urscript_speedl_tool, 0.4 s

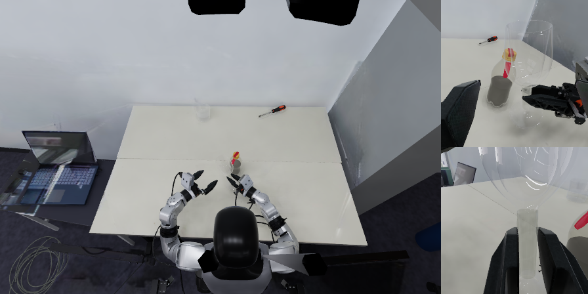R 27 925 481, -76 3 65, 65 -6 76, 13. L -63 847 440, 72 4 69, 67 -29 -68, 81. Camera 1043, -1 82 57, 100 2 0

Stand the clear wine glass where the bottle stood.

speedl(in_tool([0.002, -0.016, 0.022, 0.00, 0.06, 0.01]), a=5) # right
rq_move(255) # right
speedl(in_tool([0.000, 0.000, 0.000, 0.00, 0.00, 0.00]), a=5) # left
rq_move(0) # left
